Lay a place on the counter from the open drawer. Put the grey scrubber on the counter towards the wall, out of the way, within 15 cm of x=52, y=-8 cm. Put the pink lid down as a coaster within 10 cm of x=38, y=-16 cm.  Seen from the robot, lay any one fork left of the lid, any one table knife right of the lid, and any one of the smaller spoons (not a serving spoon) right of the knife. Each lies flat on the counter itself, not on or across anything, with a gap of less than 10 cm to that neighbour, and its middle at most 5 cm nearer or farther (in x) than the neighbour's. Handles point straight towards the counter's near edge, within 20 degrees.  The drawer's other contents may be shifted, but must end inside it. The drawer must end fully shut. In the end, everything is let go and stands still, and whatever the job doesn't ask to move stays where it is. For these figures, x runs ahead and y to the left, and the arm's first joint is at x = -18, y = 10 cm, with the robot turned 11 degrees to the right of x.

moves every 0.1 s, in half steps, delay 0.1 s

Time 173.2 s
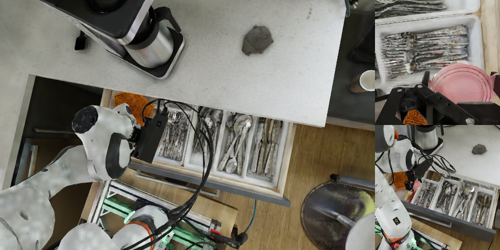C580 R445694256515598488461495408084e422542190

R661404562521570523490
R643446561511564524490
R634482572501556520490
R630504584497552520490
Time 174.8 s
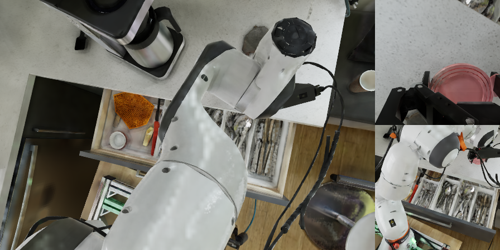C580 R528679300498600506403499477084e470557210

R504564499486506502490
R501562494486504500490
R499554494488504500490
R501548494490504499490
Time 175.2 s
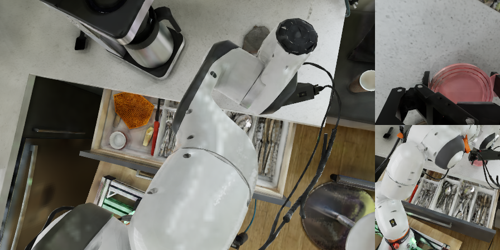C580 R529685301496600504402497479084e474561213

R501542494490504499490
R503540494490504499490
R503536494492502497514
R503532496492502497500
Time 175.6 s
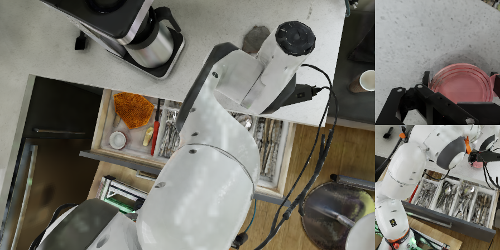C580 R529688301495600503402496479084e475562214

R501528496492502497500
R501526494490502499500
R501526494490502499500
R501526492490502499500
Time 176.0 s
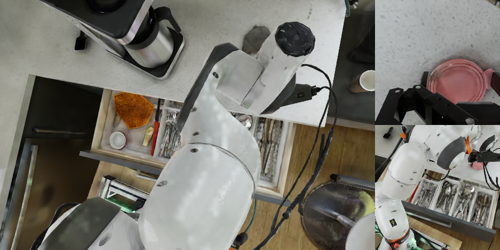C580 R529688302496600503402497479087e475563214

R499524494492502499500
R497516496494502499500
R499506496
R501498496
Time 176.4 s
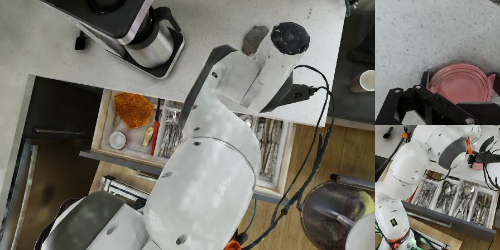C580 R529692301497600501402497480087e476564216

R500500500500500500500
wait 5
R499488496
R497476494
R494446485
R489416476
R463410461500506500493
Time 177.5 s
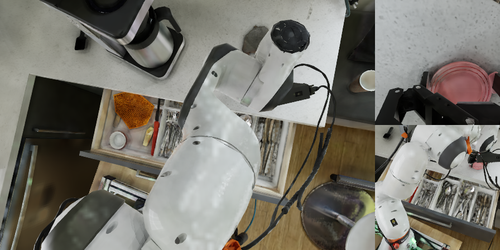C580 R530690302498600501402498480087e475564216

R434416451500510502493
R388444431500518502485
R352468414500524502490
R329482403500528502481
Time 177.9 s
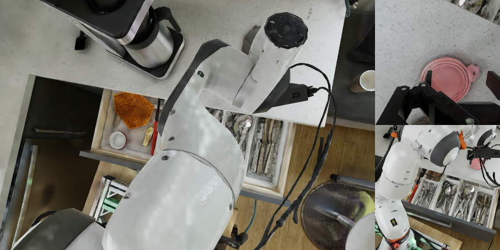C580 R523680298498600500401498485074e468557211

R322486398502530498489
R322486396504532497480
R326486394505532495489
R331486391505534493479
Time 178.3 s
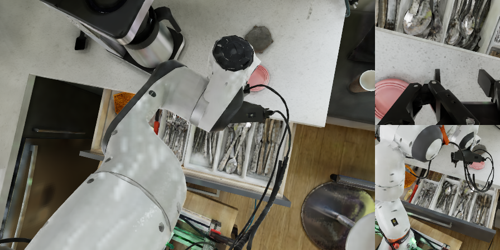C580 R498680288495600498400495499053e454548204

R337486391503534490489
R345504393503532490480
R353522396505532491489
R380560403505528491485
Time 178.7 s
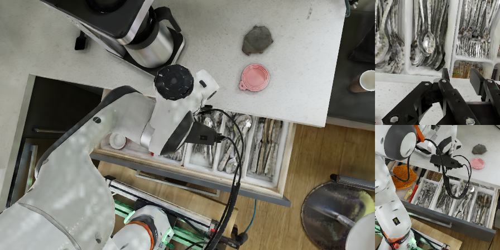C580 R473681276495600498401495514032e437543195

R405592411505524491494
R443614428505518493494
R467626445505512495500
R487616464504508499500
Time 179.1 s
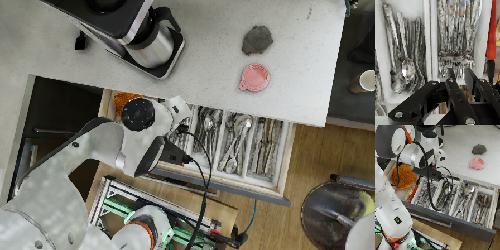C580 R458693265499600499403499523021e432542193

R495608477504506503500
R495582489503506504500
R499560496503504504500
R496534503
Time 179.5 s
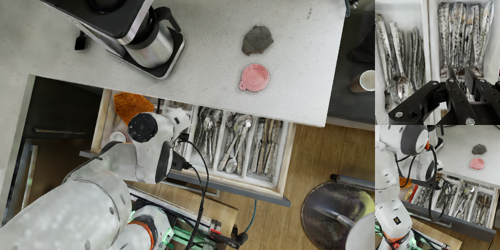C580 R457708260501600499403501525020e445546203

R497514510
R497502510
R499496508
R501494506
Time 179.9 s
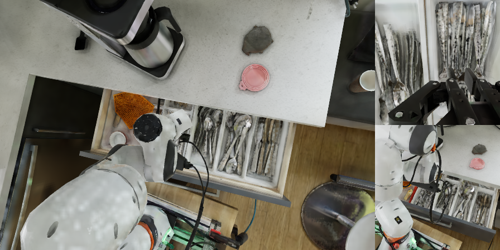C580 R456711260499600499403499526020e450548208

R501496504
R502496502
hold
hold
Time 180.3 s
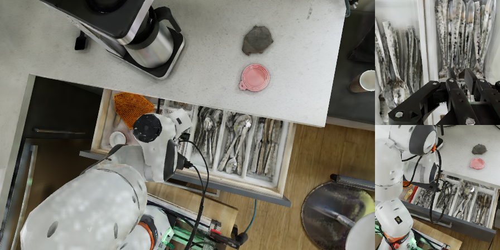C580 R456711261499600500403499526020e450548208

R499498496
R499498494
R499498494
R499498494
R501498496
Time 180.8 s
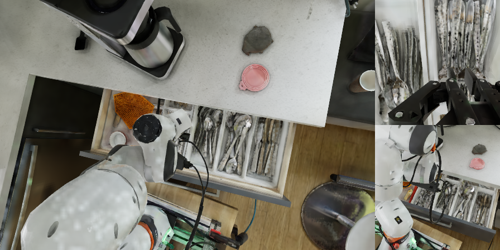C580 R456711261499600501403499526020e450548208

hold
R502496498
R502496500
hold
hold
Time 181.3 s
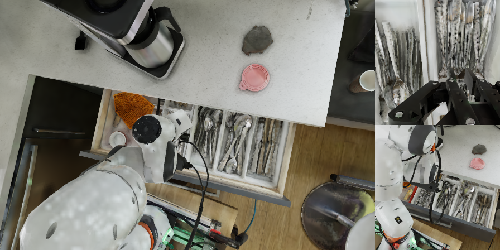C580 R456711261499600501403499526020e450548207

hold
hold
hold
R498514498
R499528496
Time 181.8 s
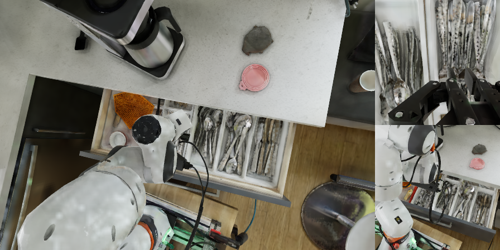C580 R456711261500600501403500526020e450548207

R499550496
R495572495
R492578499
R496578503
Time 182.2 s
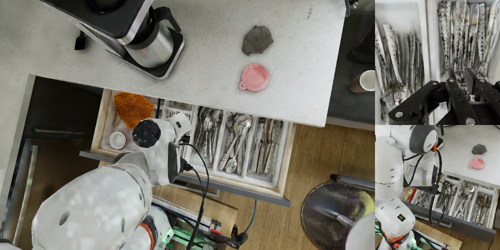C580 R456714259501600502403501526020e451550211

R501566510
R504554513
R507540511
R509530511
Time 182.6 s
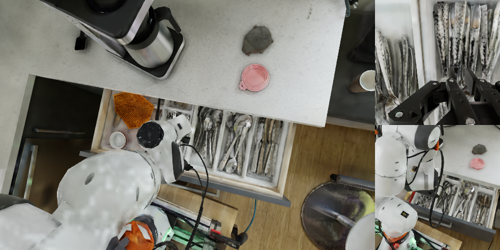C580 R455721259500600501404499526020e452555219

R509522509498498500480
R509520507498498500480
R507518507498498500483
R507518505498498500493
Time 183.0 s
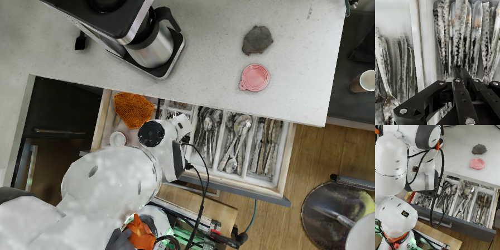C580 R455722259500600501403499526004e452556221

R505516505
R504514503
R502512500
R500512500
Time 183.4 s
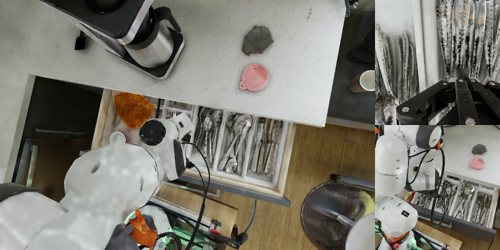C580 R456723260500600501403500525000e452556222

R500512498
R500512498
R500512498
R499502496
R499494496
R499478496
R499462496
R503444494
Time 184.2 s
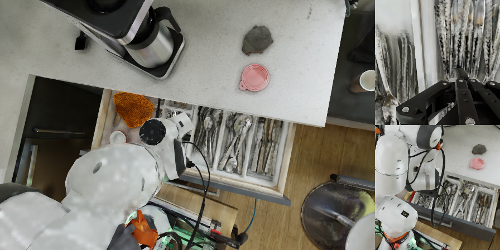C580 R456723261499600502403499526000e453556221

R509428491
R512428483
R513436476497498496500
R510454467495496495500e476464436
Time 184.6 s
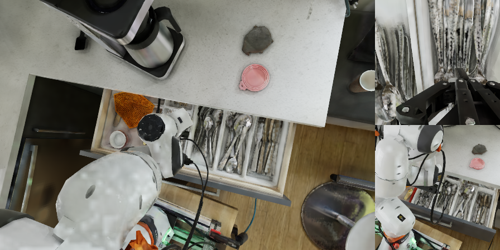C580 R455717264498600503404497527000e454553215

R508470467494496497500
R508480467494496497500
R510484469494496497500
R510486471495496495500
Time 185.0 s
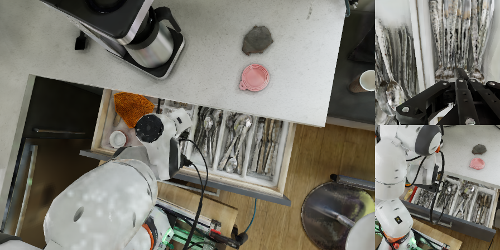C580 R455714264497600503404497527000e454550210

R508486473495496495500
R507486479497496496500
R506488485
R505492493
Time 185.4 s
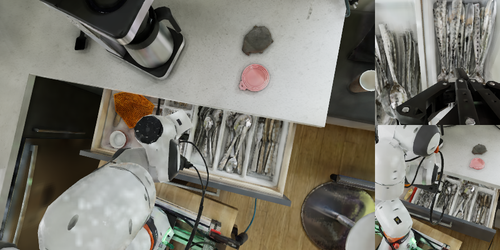C580 R456713261499600501403499525000e453549209

R502496498
hold
R497502504
R497504504
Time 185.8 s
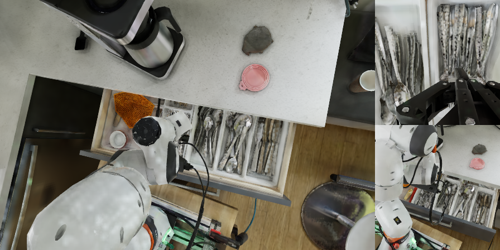C580 R456711260500600500403500525000e451548207

R497504504
R498504502
R498504502
R498504502
R497504504
R497504504
R498514502500500502514
R496522499500498502505
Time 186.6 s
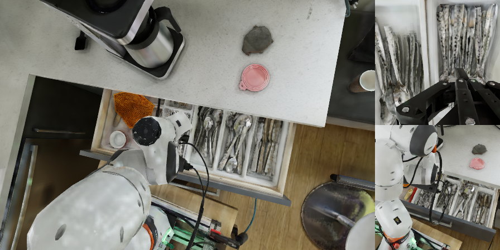C580 R456712260500600500403500525002e451548207

R496534497500496500509
R494542499
R493544507504498501506
R492542511
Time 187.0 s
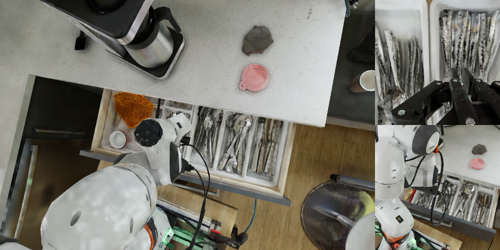C580 R456715257500600499403500523013e453550211

R494536513
R498530516
R498520516
R498512514
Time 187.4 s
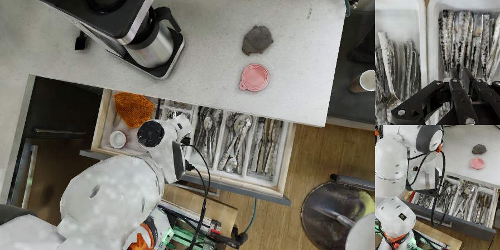C580 R456720257499600499402500522013e454553216

R498508514
R498504512
R498502512
R496502512
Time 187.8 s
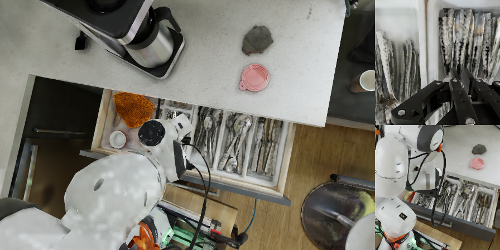C580 R456721257499600499402500522013e454554218

R497502510
R497504506
hold
hold
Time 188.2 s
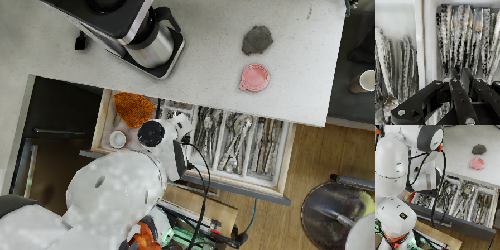C580 R455721259499600500403499523013e454555219

hold
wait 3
R500502498
R500508498
R500514498
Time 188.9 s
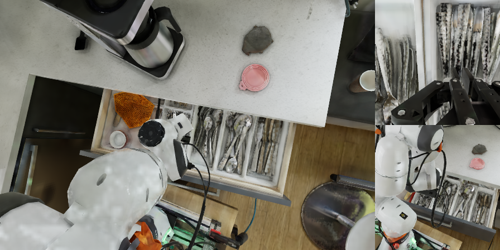C580 R456722259499600500403499523013e455555219

R500520500
R500522500
R500522502
R500516502
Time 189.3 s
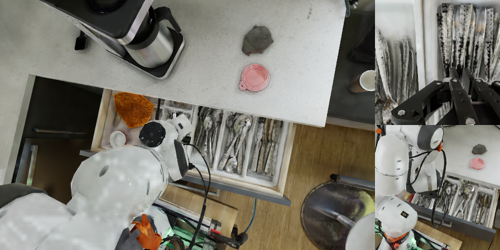C580 R456724258499600501403499523013e454557222

R500510502
R500506502
R500506502
R500506502
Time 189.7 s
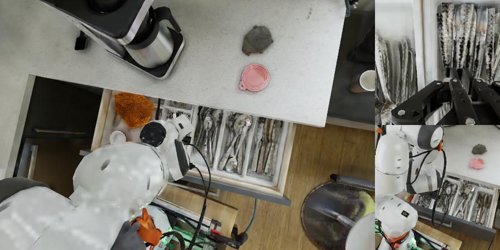C580 R456724259500600501403499523013e454558223

R500506502
R500506500
R500506500
R500506500
R500506498
R498506498
R499506496
R499506496
R499506496
R499506496498500500487
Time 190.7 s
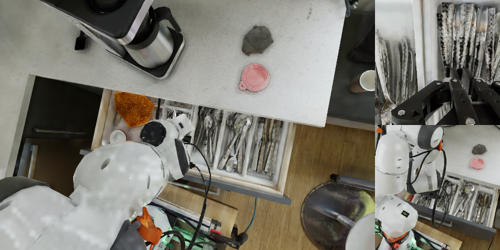C580 R456724259500600501403499523013e454558223

R499506496498500500487
R499506494498500500490
R501506494498500500493
R501506494498500502493
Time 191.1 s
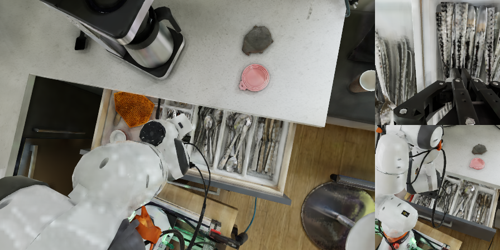C580 R456725259500600501403499523007e453558224

R501506494498500502493
R501506494
R501506494
R501506494
R501506494
R501498494
R501488494
R501474494
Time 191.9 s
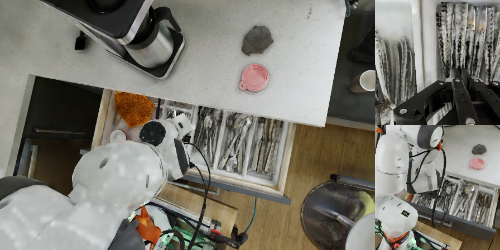C580 R456724259500600501403499523007e454558223

R501460494
R505438493
R511418489
R516416484499496494493
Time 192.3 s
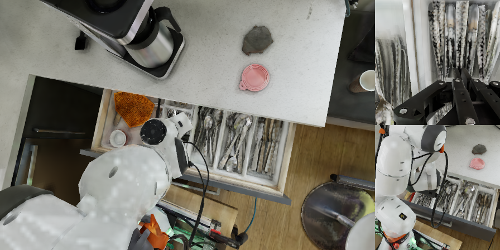C580 R453722261496600502403496524007e457557220

R518424472497496492493
R517444462495496491493
R515460462495496491493
R513472463495496493493
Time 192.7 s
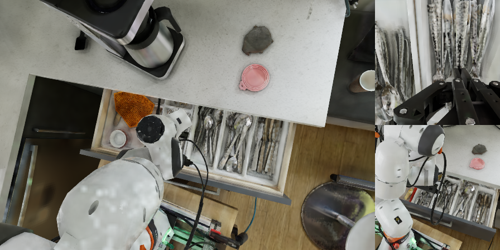C580 R454715263496600503403496525007e456552212

R512478467495496493493
R514478470495496493493
R514478472495496493493
R515478478497496494493
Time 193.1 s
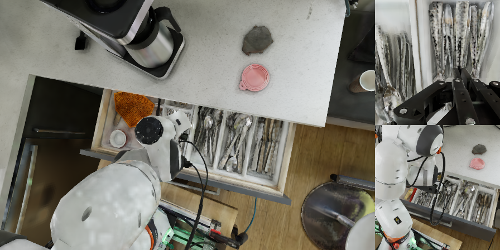C580 R454715261497600501403497524007e455551210

R514480488501496494493
R513484496
R508490501
R503496504
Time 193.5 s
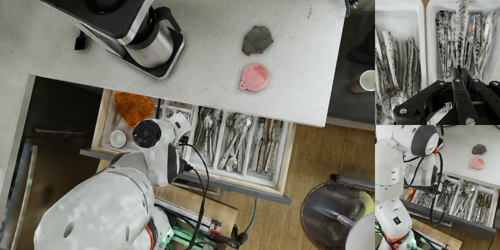C580 R455712258499600500403499523007e452549207

R499500506
R497504506
R497504506
R497504506
R497504506
R497504506
R497504504
R497504504
R497504504
R499490504
R503476504
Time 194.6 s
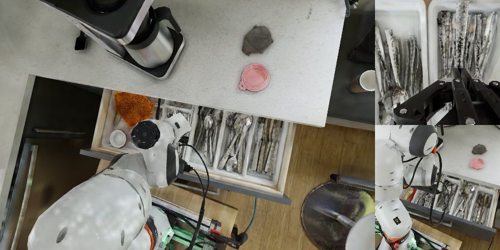C580 R456712258500600501403500522007e451548206

R510438501
R521402495
R532356486497498494493e269456368
R537316477497496492493e230468333
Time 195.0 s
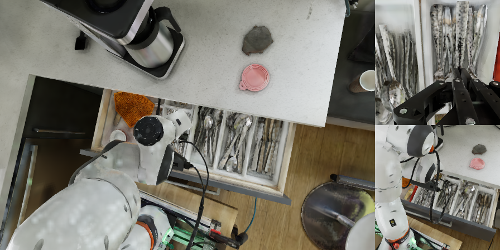C580 R455707261495600501403495524007e446546202

R549300492497496490493e248482335
R556292518502494488493e290498353
R575330556504494488493
R590384579501496492493
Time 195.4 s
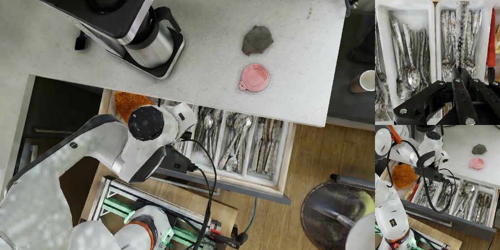C580 R462684262497600499403497523007e422542188

R606444599
R624484617494500503493
R627508634491502507493
R626518648490504511493
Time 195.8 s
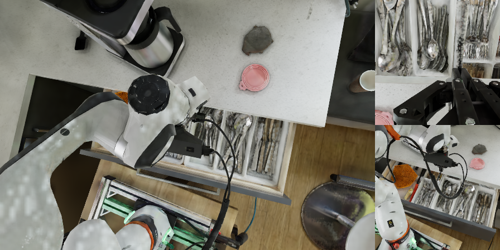C580 R477672275503600500402503520007e425543189

R621520653492504511493
R621520655493504509493
R611518638493506507493
R603518621493506505493
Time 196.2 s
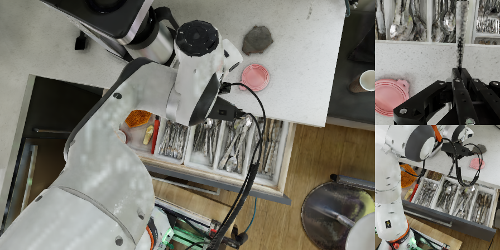C580 R493673295500600497402500518007e453547202

R580524593494506503493
R563528573494506499493
R542538546492504497493
R527544526493504495493
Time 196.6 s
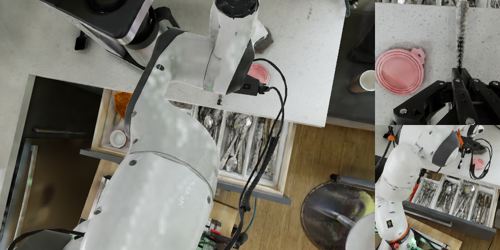C580 R504676308496600497402496518007e469557210

R519546513493504495493
R516544504495506493493
R516536502495506493493
R516530502497504492493
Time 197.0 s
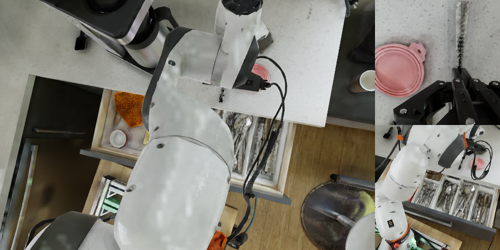C580 R505682310494600495402495518007e473561214

R518524504499504492493
R518522504499504490493
R517516506499504490514
R517512506499504490513
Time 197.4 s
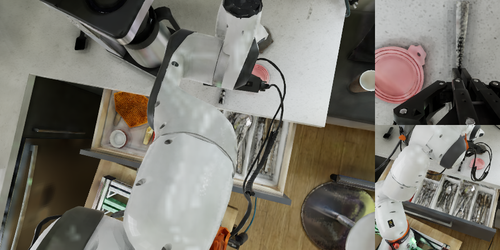C580 R505685310494600494402495518007e474562215

R515508506499504490513
R517508506499504490500
R518508504499504492500
R512508504501504494500
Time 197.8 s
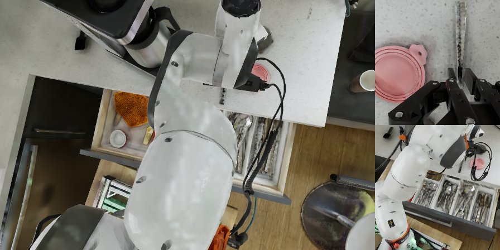C580 R506685310496600493402497519021e474563215

R508506503
R504504501
hold
hold
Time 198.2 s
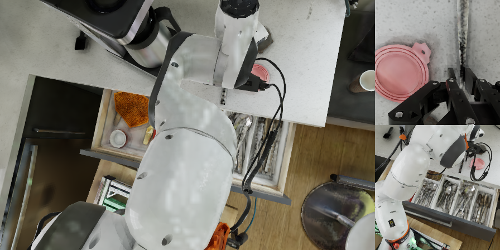C580 R507686310498600494402499520021e474563216

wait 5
R499486494
R498474488
R507456465
R514440439
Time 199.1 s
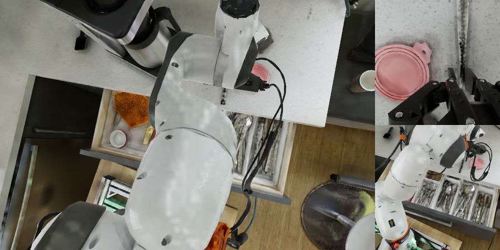C580 R507686311498600494402499521021e474562215

R534446396502500500506
R547460359502498502506
R561476331504498501510
R565488319504498501506
